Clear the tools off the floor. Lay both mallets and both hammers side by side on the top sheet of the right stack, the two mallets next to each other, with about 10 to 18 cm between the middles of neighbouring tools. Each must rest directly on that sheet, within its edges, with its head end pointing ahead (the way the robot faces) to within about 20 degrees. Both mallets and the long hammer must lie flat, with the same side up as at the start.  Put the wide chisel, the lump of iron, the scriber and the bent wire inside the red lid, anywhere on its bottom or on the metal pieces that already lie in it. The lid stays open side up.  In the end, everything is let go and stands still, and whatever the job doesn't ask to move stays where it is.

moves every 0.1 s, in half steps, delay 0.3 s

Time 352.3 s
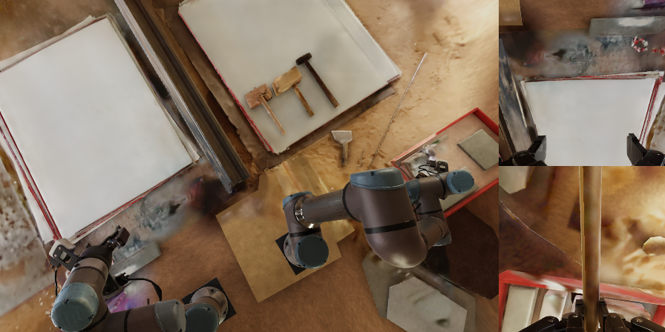C579 R678818289518598505428510569018 L394723246475588541414499449087

hold
hold
hold
hold
R502502504
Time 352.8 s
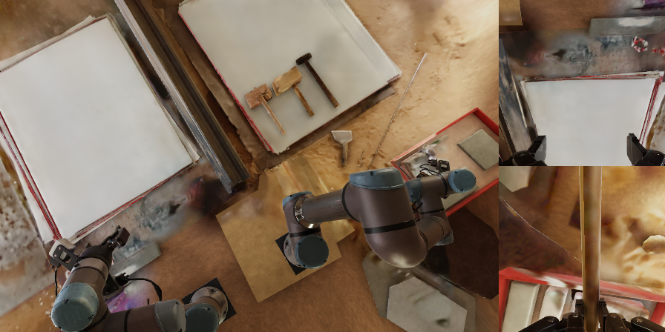C579 R678816289518598505428510568018 L394723246475588541414499449087

R509502522500496500490
R523502552501488501490
R535504591501480501490
R546506632501472501490
R552510674503464503490
R554514717502456504490
R545520758502450504490
R531518709500460503490
R516526736500456503490
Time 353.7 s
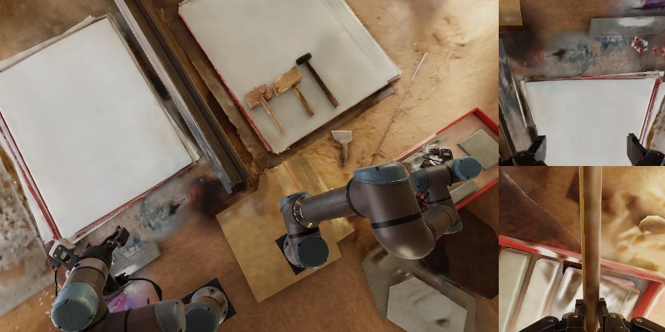C579 R684817304517598508421509560018 L394723246475588541414499449087

R494534765502452504490
R490530717500460503490
R468538754502454504490
R439546784502448504490
R444540731500458503490
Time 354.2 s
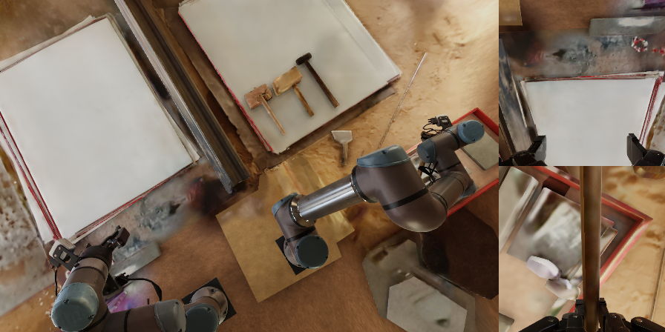C579 R689820339513598512409508540018 L394723246475588541414499449087

R412550764502450504490
R427540693500464503490
R394550728500456503490
R355562757500450503490
R375552710500458503490
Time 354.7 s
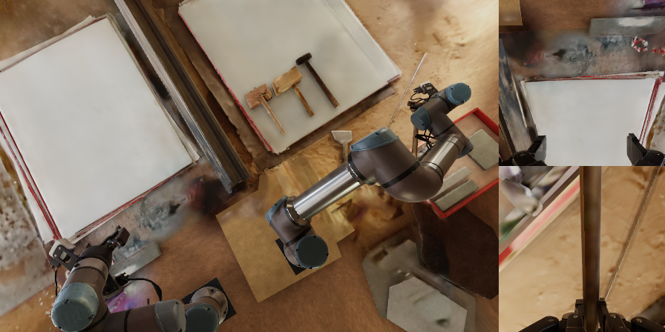C579 R683825377509598515402506517018 L394723246475588541414499449087

R337562732500454503490
R373548666500466503490
R338558685500460503490
R301568695499454504490
R334556657500462503490
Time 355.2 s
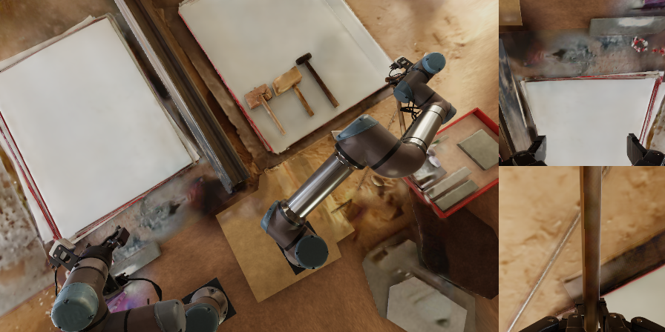C579 R665833411504598517400505495018 L394723246475588541414499449087

R303564661500460503490
R289566652500458503490
R328554618500468503490
R313556612500466503490
R316556598499468504490
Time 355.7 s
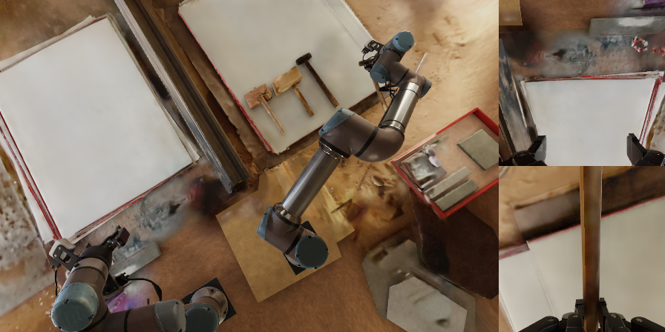C579 R640841437499598517403504474018 L394723246475588541414499449087

R318554589500468503490
R335550575500472503490
R373538553499478501490
R413528533499486501490
R448518517499492501490
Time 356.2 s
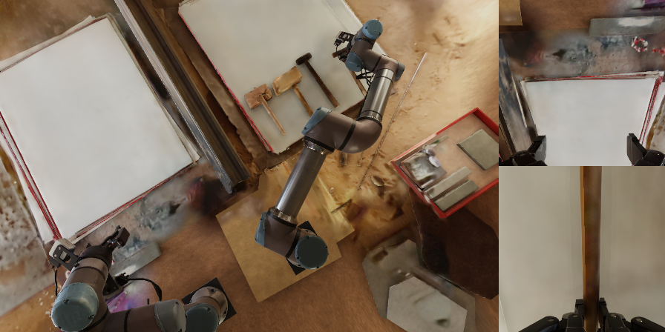C579 R612849454495598517409502458018 L394723246475588541414499449087

R470512508
R483508503
R490506502
R494504500
R496504499
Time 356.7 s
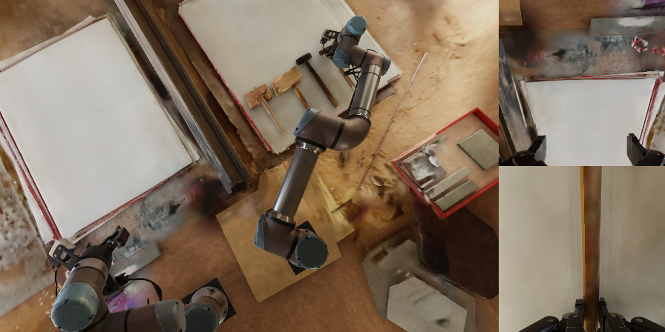C579 R600852459493598516413502451018 L394723246475588541414499449087

hold
hold
hold
hold
hold
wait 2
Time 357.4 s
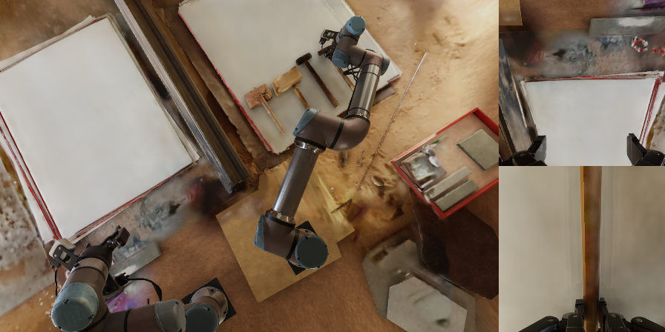C579 R599853459492598516413501451018 L394723246475588541414499449087

R501496501
R501496501
R501498501
R501500501
R501502501
R501504501
R501506501
R501508501
R501512501
R500514500
R500516500
R500514500
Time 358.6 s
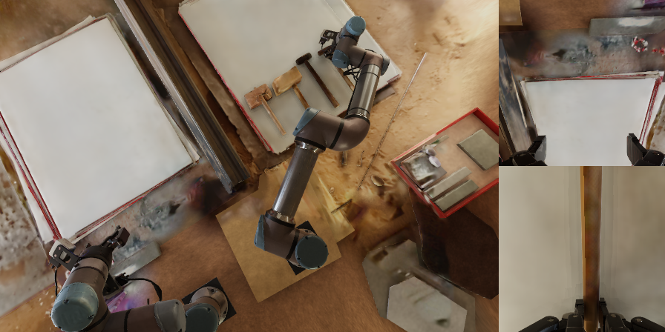C579 R599853459492598516413502451018 L394723246475588541414499449087

R500512500
R500512497
R500512497
R500514497
R500516497
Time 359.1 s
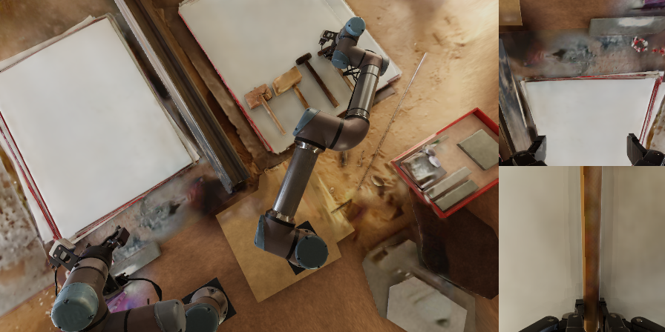C579 R599854460492598516413502451018 L394723246475588541414499449087

R500516497
R500516497
R500516497
R500516497
R500516497
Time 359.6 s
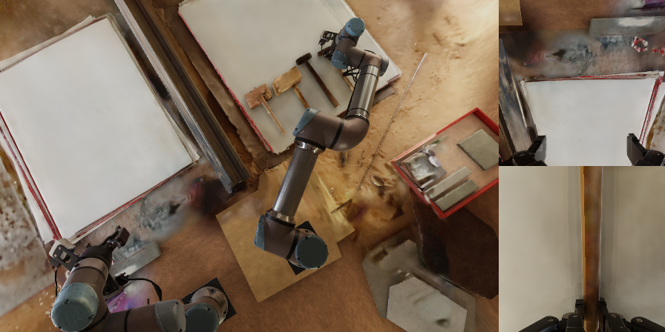C579 R599855460493598517413502451018 L394723246475588541414499449087

R500516497
R500514497
R500516497
R500516497
R500500500
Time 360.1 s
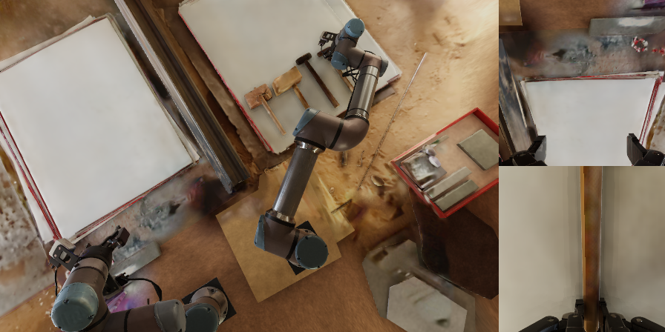C579 R599856460493598517413502451018 L394723246475588541414499449087

hold
hold
hold
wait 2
R499506499
R499504499
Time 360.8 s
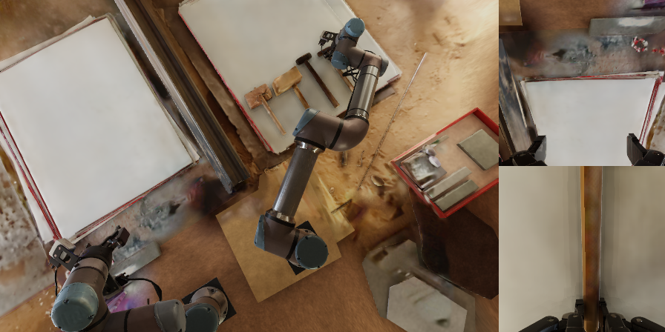C579 R599856460492598517413502451018 L394723246475588541414499449087

hold
hold
hold
hold
R500500500501500499524
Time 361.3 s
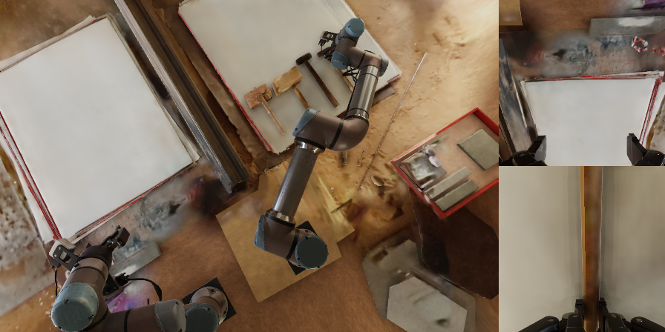C579 R599856460492598516413501451018 L394723246475588541414499449087

R500500500501500499524
R500500500501500499524
R500498500500500500524
R500498500500500500523
R501496501500500500508
R500488500
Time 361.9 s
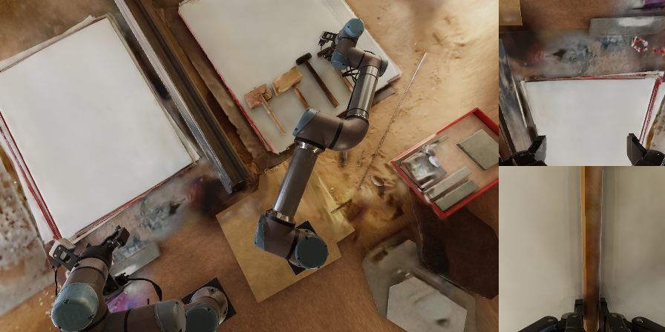C579 R599856460493598517413502451027 L394723246475588541414499449087

R501480501
R501460501
R501442501
R518418484500504500506
R535400467497510500506
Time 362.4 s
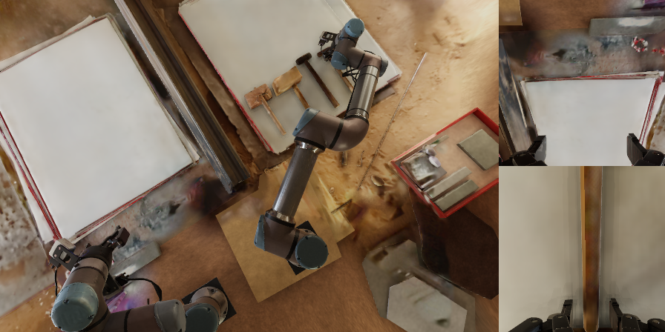C579 R599856460493598516413502451042 L394723246475588541414499449087

R535420467497510500506
R529444472497508500506
R518468481
R510484490
R506492494
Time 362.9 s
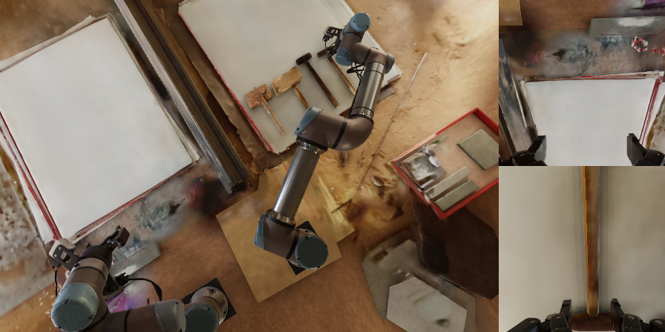C579 R602844457493598516412502453046 L394723246475588541414499449087

R503496497
hold
hold
hold
hold
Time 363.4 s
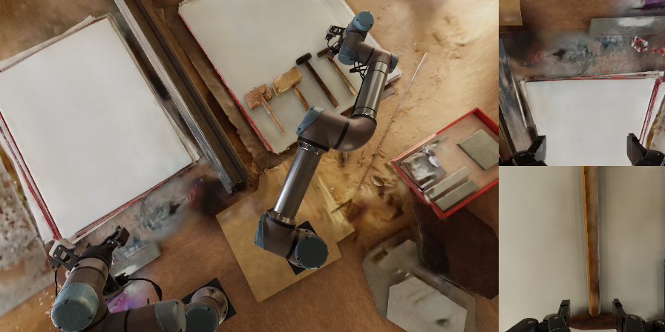C579 R603841456494599516411501454048 L394723246475588541414499449087

hold
R503502497
R510502490499502499500
R521500475499506499500
R536498457496510499500
R549496437496516499500
R559498415494520497500
R567498392493524499500
R572498369491528497500
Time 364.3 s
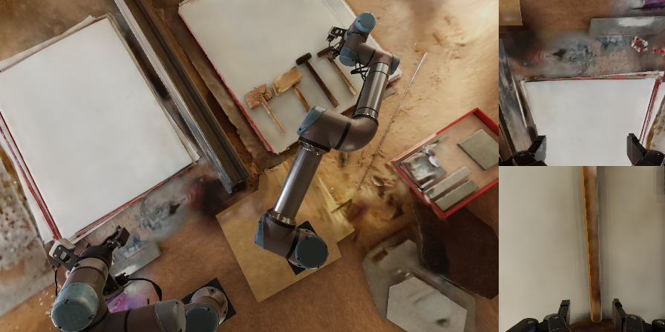C579 R606841453494599515410501456048 L394723246475588541414499449087

R573496345490530496500
R568496324490532496500
R559496302489534497500
R548498284489536497500
R537500267487536496500
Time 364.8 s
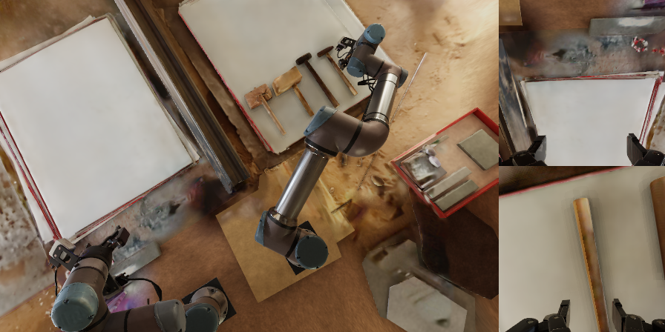C579 R616841436497599511405501468048 L394723246475588541414499449087

R522500256487538496500
R506502249487538496500
R492502247487536496500
R477502249489536497500
R466502255490534496500
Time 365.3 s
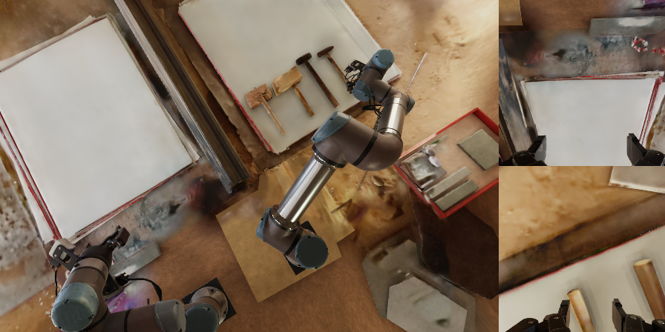C579 R623841403500600505401501486048 L394723246475588541414499449087

R457504269490532496500
R451504288491528497500
R449504310491524497500
R451504337493520499500
R457504368494516497500
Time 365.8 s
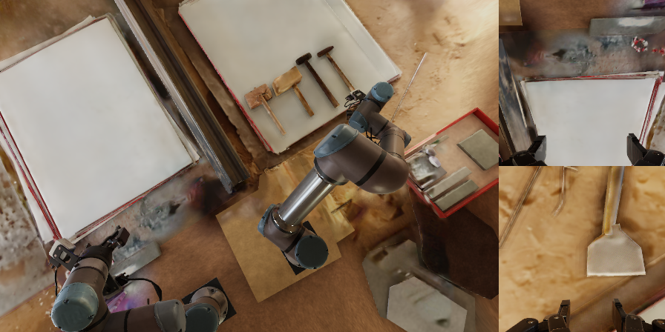C579 R620841366502600499400502505048 L394723246475588541414499449087

R468502406496512499500
R479502441499508499500
R488500466
R494500483
R497500492
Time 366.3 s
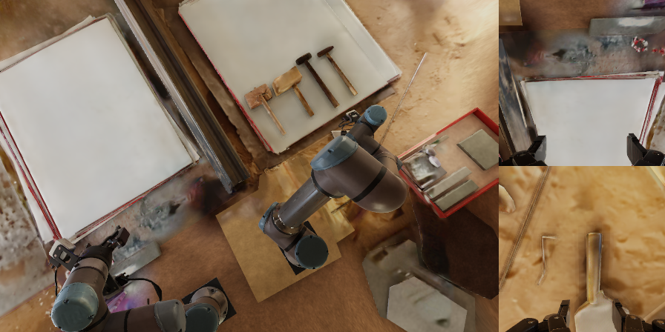C579 R613841343503600495401504515048 L394723246475588541414499449087

hold
hold
hold
hold
hold
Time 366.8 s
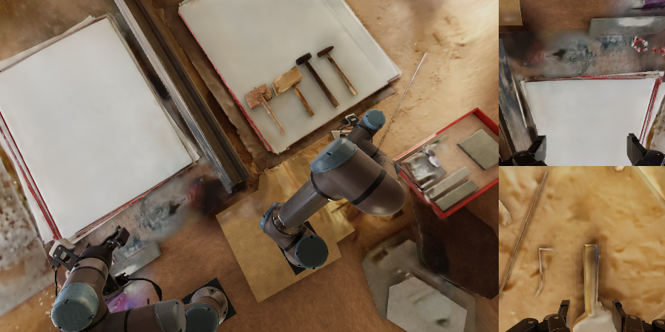C579 R612841340503600495401504516048 L394723246475588541414499449087

R500510500
R500520500
R499532499
R497540497
R497544497
R497546497
R499546499
R499546499
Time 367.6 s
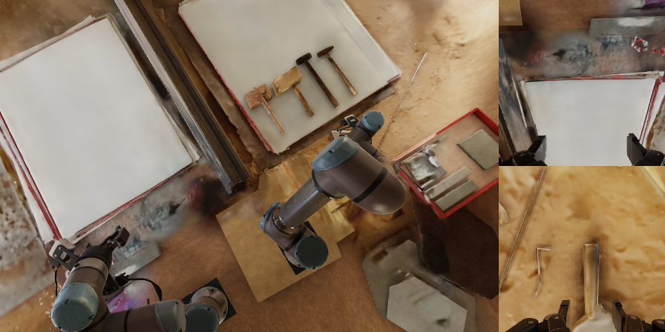C579 R612844340504600495401504516048 L394723246475588541414499449087

R499544499
R499544499
R499538499
R499536499
R499530499
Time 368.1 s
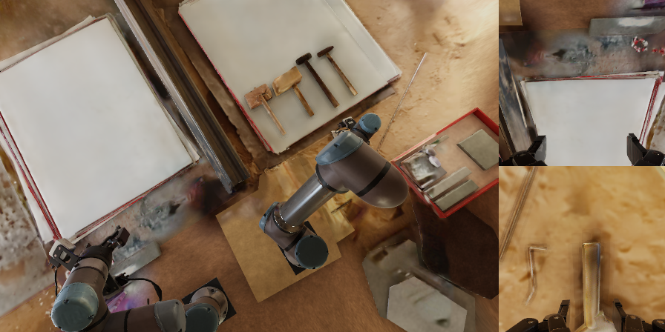C579 R612851340504600495401504516048 L394723246475588541414499449087

R499524499
R499520499
R499516499
R500514500
R500512500
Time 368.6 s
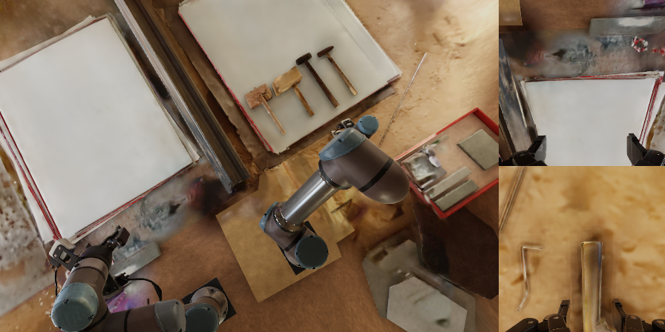C579 R612855340504600495401504516048 L394723246475588541414499449087

R500508500
R500504500
R500502500499498501460
R500500500499498501460
R500500500499498501460
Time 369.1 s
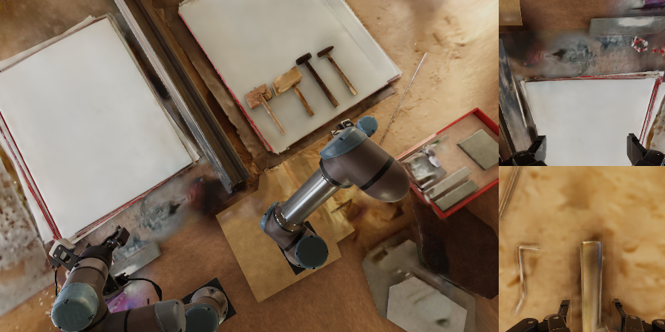C579 R612857340503600495401504516048 L394723246475588541414499449087

hold
R500498500500500500460
R500498500500500500474
R500496500500500500479
R500496500500500500479
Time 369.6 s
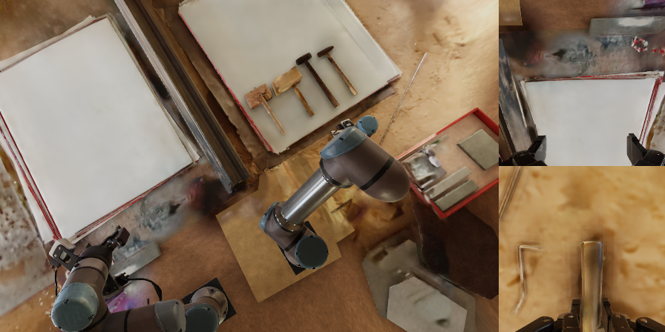C579 R612857340503600494401504515023 L394723246475588541414499449087

R500488500500500500478
R500480500
R501464501
R501450501
R501430501
R501416501
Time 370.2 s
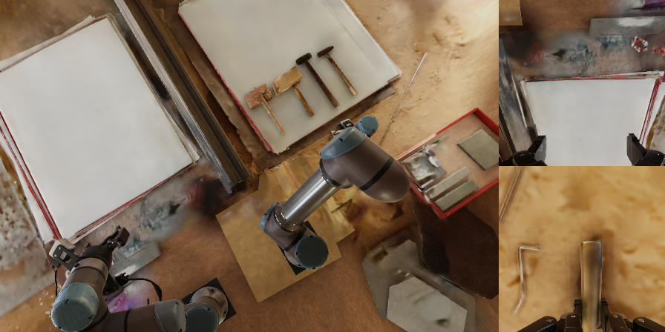C579 R612856339502600494401503515021 L394723246475588541414499449087

R501400501
R501388501
R517380508501498499490
R536372515501494499490
R554384521501492499490
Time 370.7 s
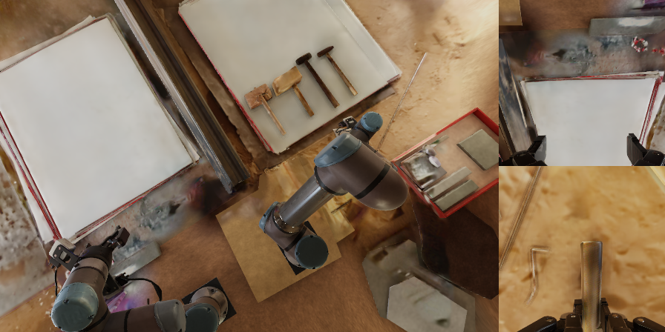C579 R612846339502600494401503515021 L394723246475588541414499449087

R567398525501488499490
R574412529501486499490
R579422531500486500490
R589410535500484500490
R599396536500482500490
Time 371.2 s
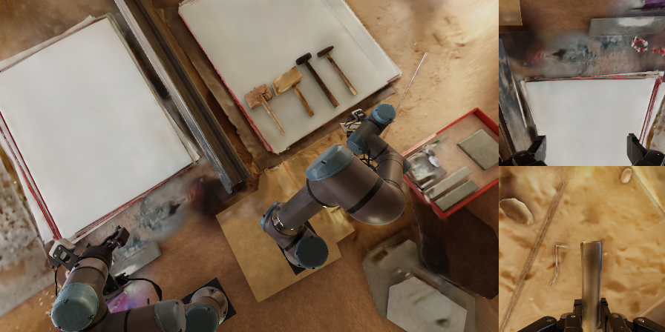C579 R617829341503600494401503512021 L394723246475588541414499449087

R580414529500486500490
R556436520501490499490
R533460512501494499490
R517478505
R510488504
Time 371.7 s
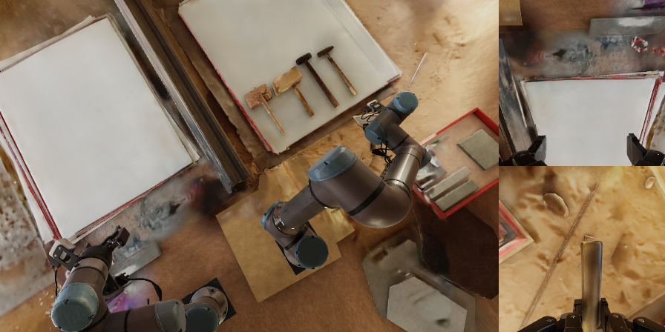C579 R630817346503600494400503504021 L394723246475588541414499449087

R506492503
R503494503
hold
hold
hold
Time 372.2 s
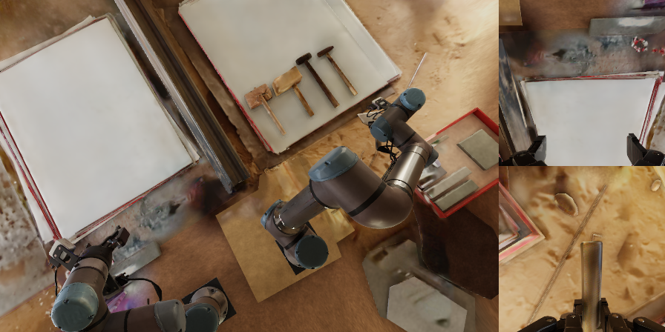C579 R633813347503600495400503502021 L394723246475588541414499449087

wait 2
R507502501
R530504506500494500490
R568504512499488501490
R615508518500480503490
R662512521500472503490
R706518519500464503490
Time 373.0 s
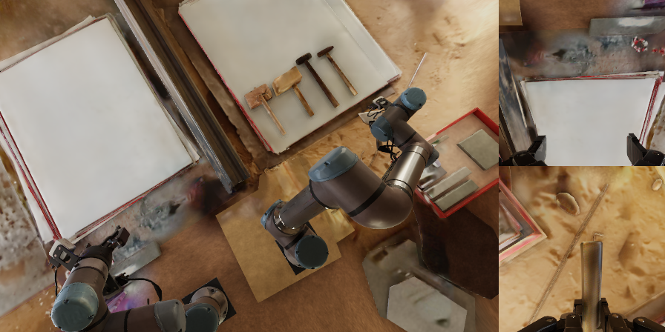C579 R634812348504600495400504501021 L394723246475588541414499449087

R742524512500456503490
R773532497500452503490
R715528492500462503490
R727536476500458503490
R738544459500456503490
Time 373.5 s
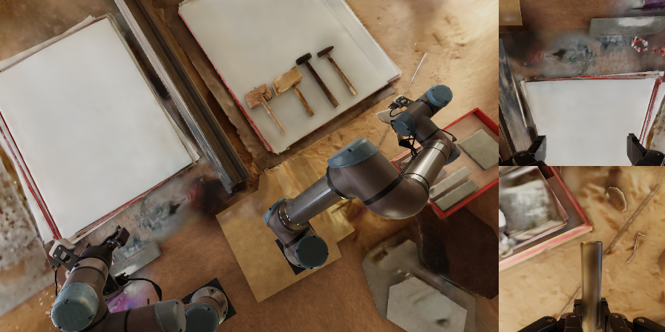C579 R659814351504600496401503486021 L394723246475588541414499449087

R760554441499452501490
R708546447499462501490
R709554431499460501490
R706558417499460501490
R708564403499458501490
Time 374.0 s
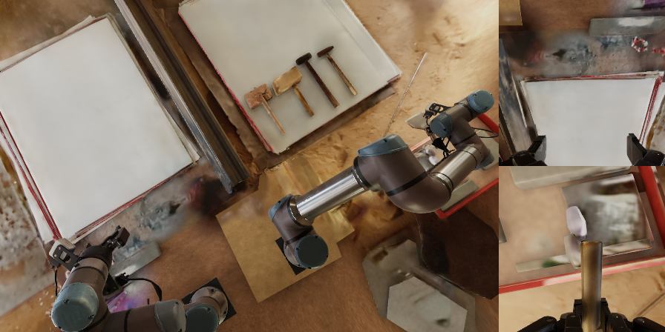C579 R696819348504600497407502464021 L394723246475588541414499449087

R701566393500458500490
R677562395500462500490
R643554407500468500490
R603542427499476501490
R565530452499484501490
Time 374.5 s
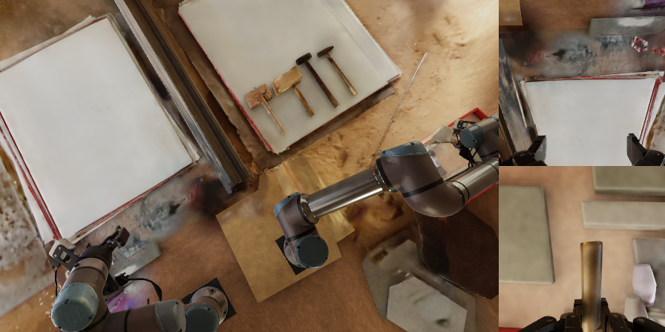C579 R727827335504600497417502445021 L394723246475588541414499449087

R536520471499490501490
R518512484
R508508491
R503506494
R501506496
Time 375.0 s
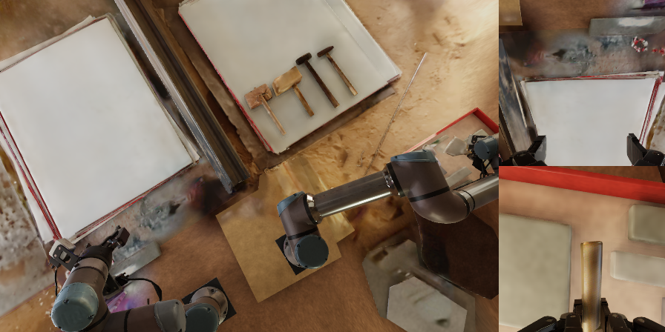C579 R742833326505600497424502435021 L394723246475588541414499449087

R500506497
R500504497
hold
hold
hold
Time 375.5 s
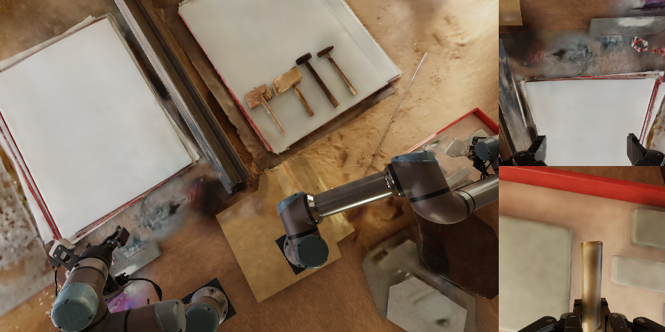C579 R743833325504600497425501434021 L394723246475588541414499449087

hold
R500510500
R499520499
R499530499499502501490
R497538497
R497540497
R497542497499504501490
R497542497
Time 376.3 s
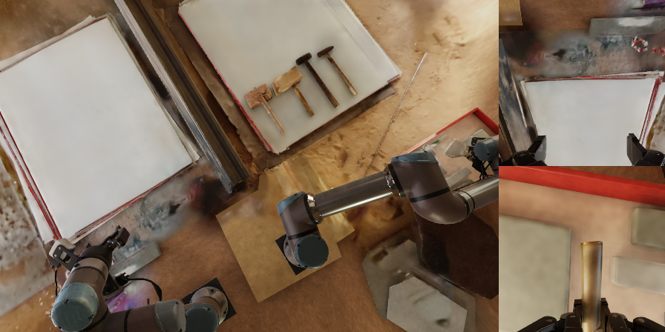C579 R743835324504600497425501434021 L394723246475588541414499449087

R497544497
R497538497
R499534499
R499526499
R500520500
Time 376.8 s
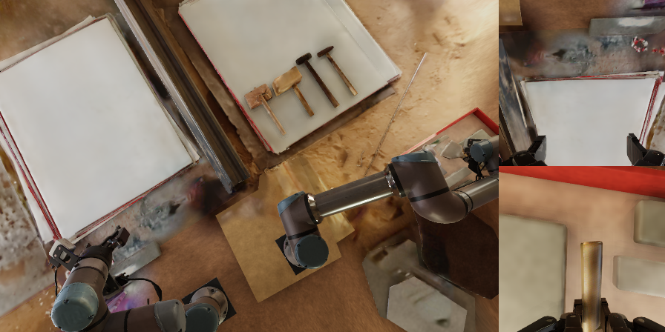C579 R743841324503600496424500436021 L394723246475588541414499449087

R500512500
R500508500
R500504500500500500514
R500502500500500500514
R500500500500500500514
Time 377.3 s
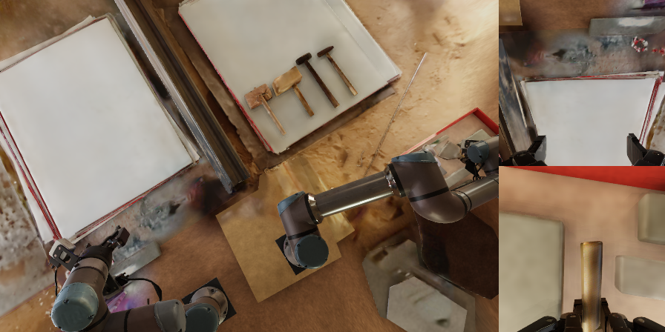C579 R743845324503600496423500436021 L394723246475588541414499449087

R500500500500500500514
R500500500500500500514
hold
R500492500
R500484500
